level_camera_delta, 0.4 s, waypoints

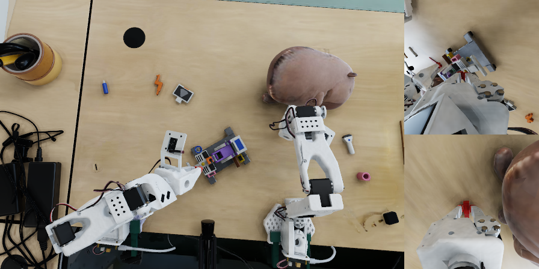R 202 656 99, 8 100 -3, 48 -1 88, 9. L -21 589 -1, 58 76 29, -81 54 22, 0. Camera 669, 0 99 12, 100 0 0

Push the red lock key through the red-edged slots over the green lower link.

R500500500501501500493 L500502500
